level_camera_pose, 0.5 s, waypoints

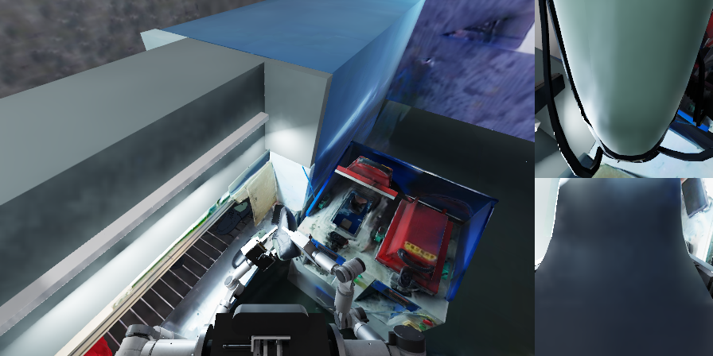R 101 923 503, -51 44 74, 53 84 -14, 84. L 62 943 510, 75 -37 55, 52 84 -14, 92. Camera 1267, 0 73 68, 100 0 0
R525731376449544574553584486084 L516736377575463555552584486092

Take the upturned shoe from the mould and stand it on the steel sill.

R525731375450545574553583486043 L517736378575464555551585485092
